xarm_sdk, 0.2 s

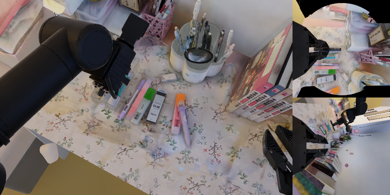R 269 -237 221, 97 10 -24, 11 -99 3, 21. L 540 66 75, 37 6 -93, -58 -76 -28, 16. Camera 155 55 833, 37 -9 -92, -22 -97 0
right.set_servo_cartesian([268.9, -237.0, 220.9, 173.9, -76.1, 12.3])
right.set_gripper_position(167)
left.set_servo_cartesian([540.5, 65.9, 75.0, -163.1, -14.3, -41.6])
left.set_gripper_position(129)

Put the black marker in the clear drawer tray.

right.set_servo_cartesian([269.0, -236.9, 221.1, 174.0, -76.1, 12.2])
right.set_gripper_position(173)
left.set_servo_cartesian([545.2, 67.5, 76.3, -162.8, -14.4, -41.7])
left.set_gripper_position(81)
